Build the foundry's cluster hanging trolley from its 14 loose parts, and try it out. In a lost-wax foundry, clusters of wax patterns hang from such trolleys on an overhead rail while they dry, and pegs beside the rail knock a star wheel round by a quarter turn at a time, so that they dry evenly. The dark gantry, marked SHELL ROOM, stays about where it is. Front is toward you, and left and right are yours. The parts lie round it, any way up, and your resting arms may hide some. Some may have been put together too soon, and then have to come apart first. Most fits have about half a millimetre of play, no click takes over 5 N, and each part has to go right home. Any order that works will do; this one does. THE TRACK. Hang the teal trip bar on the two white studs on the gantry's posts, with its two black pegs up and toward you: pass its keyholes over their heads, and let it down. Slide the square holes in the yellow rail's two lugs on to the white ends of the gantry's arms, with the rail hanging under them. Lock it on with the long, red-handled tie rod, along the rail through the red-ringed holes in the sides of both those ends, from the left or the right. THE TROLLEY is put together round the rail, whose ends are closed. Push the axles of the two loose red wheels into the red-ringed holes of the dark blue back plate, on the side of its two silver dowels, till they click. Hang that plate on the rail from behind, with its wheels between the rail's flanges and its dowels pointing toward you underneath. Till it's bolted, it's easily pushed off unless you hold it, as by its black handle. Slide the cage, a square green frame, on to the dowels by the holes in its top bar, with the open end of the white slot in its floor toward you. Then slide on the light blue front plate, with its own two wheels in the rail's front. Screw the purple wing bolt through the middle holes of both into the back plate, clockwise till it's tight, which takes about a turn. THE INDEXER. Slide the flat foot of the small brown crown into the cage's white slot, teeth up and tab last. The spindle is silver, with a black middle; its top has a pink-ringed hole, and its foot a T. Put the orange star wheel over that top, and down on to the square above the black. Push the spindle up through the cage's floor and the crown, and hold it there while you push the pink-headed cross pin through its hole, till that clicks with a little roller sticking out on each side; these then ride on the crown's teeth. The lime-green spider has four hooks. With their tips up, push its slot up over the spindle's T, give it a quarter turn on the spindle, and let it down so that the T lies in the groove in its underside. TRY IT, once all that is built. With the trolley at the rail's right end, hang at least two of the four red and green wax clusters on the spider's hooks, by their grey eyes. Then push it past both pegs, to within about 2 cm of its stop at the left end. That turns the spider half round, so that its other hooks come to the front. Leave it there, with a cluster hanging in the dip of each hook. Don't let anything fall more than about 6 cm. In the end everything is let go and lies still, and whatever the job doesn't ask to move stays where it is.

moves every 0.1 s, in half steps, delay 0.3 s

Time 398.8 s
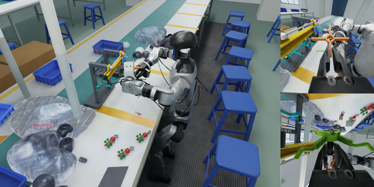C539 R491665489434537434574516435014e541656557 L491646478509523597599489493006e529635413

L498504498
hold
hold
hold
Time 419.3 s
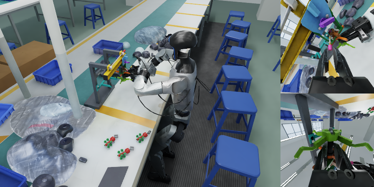C539 R469688529419504442558498419014e542661557 L481670516424535554560569540009e500655453

R499496496
R500496498
hold
hold
hold
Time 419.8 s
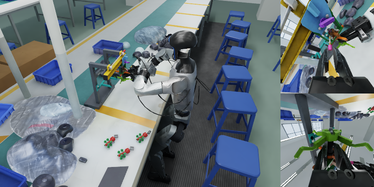C539 R469687529419504442558499419014e542660557 L481670516424535554560569540009e500655453

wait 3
L495500505
L490500511498502500492
L488498514
L486498514498502500492
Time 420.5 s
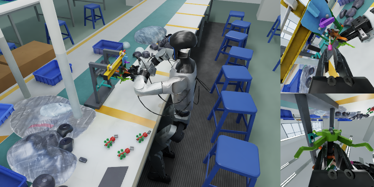C539 R469687529419504442558499419014e542660557 L481670516424535555561569539009e500655453

L488498514
L486498514498502500492
L490496511
L493498505
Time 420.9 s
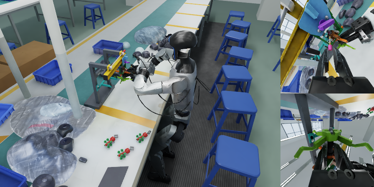C539 R469687529419504442558499419014e542660557 L479670518425537555562569538009e500654454

hold
hold
hold
L499500504
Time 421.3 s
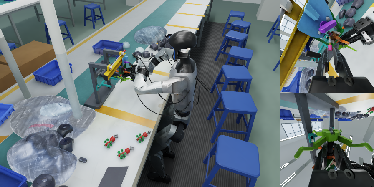C539 R469687529419504442558499419014e542660557 L477670520425537555562569538009e500653455

L497500506
L497502508
L495502505
L495502507
